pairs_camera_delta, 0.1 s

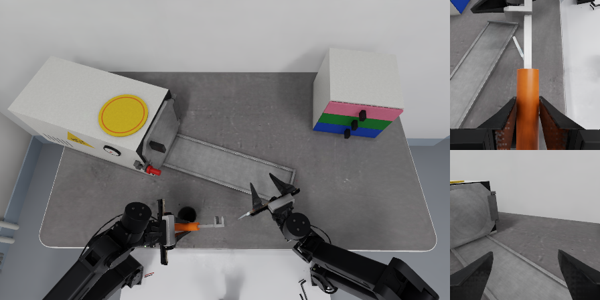R 116 99 848, -45 -78 43, 89 -40 22, 67. L -113 223 781, 74 5 68, 9 98 -17, 22. Camera 982, 0 -42 -91

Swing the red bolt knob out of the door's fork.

R: position x=-37 y=-3 z=+3 rotation rx=-0.4 ry=-1.5 rz=-5.4 grip=-5 | L: position x=-20 y=-13 z=-15 rotation rx=+0.5 ry=+1.4 rz=-6.6 grip=-22
